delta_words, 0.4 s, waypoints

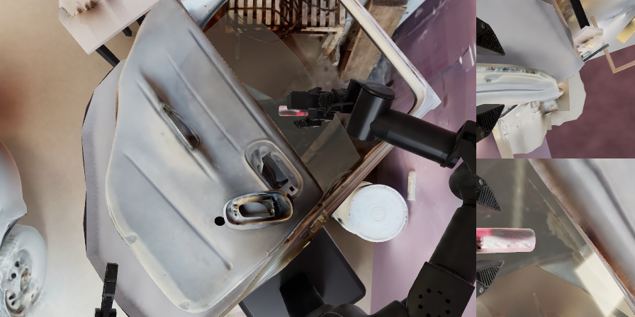R 182 1223 208, -36 93 4, 2 -4 100, 56. L -342 1107 -237, 8 18 98, 35 -93 14, 59. Camera 1321, 0 100 5, 100 0 0

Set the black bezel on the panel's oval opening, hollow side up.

R right 7 up 87 near 28 tipleft 1 open 17 L right 0 tipaway 0 open 1
